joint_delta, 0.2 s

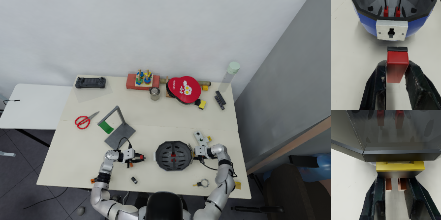R joints -81 -48 126 54 88 -38 74, 320 -138 59, -9 74 -67, 99 12 0, 19. L joints -27 58 -16 16 -34 0 -78, 282 148 86, 12 -90 -42, -99 -14 1, 20. Camera 46 19 1061, 49 2 -87, 7 -100 2

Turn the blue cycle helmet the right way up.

R501499498498501497500487 L493501499501496500499487
